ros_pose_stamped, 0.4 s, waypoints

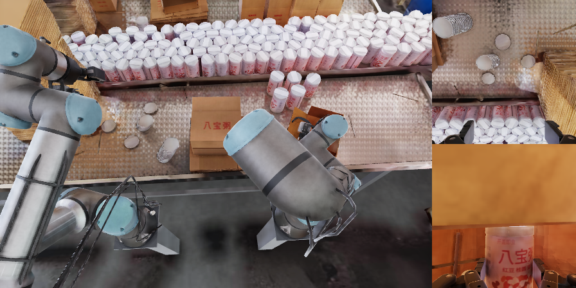R 317 -439 58, 35 -16 -92, 84 -38 39, 63. L 371 373 423, 50 1 -87, 0 100 1, 88. Camera -190 -13 1020, 47 0 -88, -5 -100 -2
right_pose: {position: {x: 0.3169, y: -0.4391, z: 0.0584}, orientation: {x: 0.824, y: 0.531, z: 0.107, w: 0.167}}
right_gripper: {position: 0.0627}
left_pose: {position: {x: 0.3714, y: 0.3727, z: 0.4233}, orientation: {x: 0.000, y: 0.967, z: 0.006, w: 0.256}}
left_gripper: {position: 0.0875}

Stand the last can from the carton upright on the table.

right_pose: {position: {x: 0.3207, y: -0.4383, z: 0.2155}, orientation: {x: 0.824, y: 0.529, z: 0.122, w: 0.163}}
right_gripper: {position: 0.0225}
left_gripper: {position: 0.0876}
